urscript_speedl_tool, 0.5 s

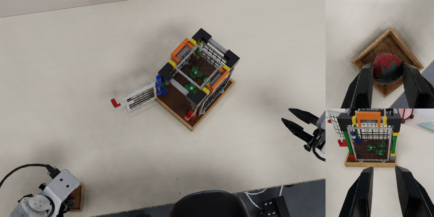R 282 762 211, -72 29 63, 65 -1 76, 25. L -236 899 44, 20 95 24, 75 1 -66, 31. Camera 938, 0 96 29, 100 0 0

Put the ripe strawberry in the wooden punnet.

speedl(in_tool([0.000, 0.000, 0.000, 0.00, 0.00, 0.00]), a=5) # right
rq_move(178) # right
speedl(in_tool([-0.005, 0.001, 0.012, 0.00, 0.00, 0.00]), a=5) # left
rq_move(170) # left
